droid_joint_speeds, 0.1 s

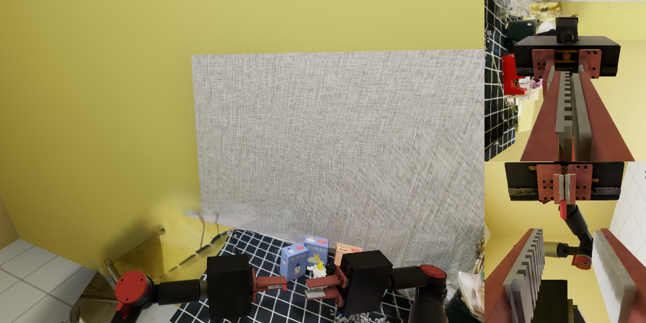R joints 143 -108 -22 -63 25 138 -12, 452 -149 216, -13 99 0, 0 0 -100, 25. L joints -102 -113 111 -97 -60 68 -28, 467 -81 218, 11 -99 0, 0 0 100, 1. Torso joints 480. Base. Camera 95 1 663, 92 0 -38, 0 -100 0

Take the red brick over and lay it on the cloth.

[-0.03, 0.01, -0.09, 0.00, 0.01, -0.04, 0.03, 0.63, 0.00, 0.00, 0.00, 0.00, 0.00, 0.00, 0.00, 1.00, 0.000, 0.000, 0.000, 0.00]
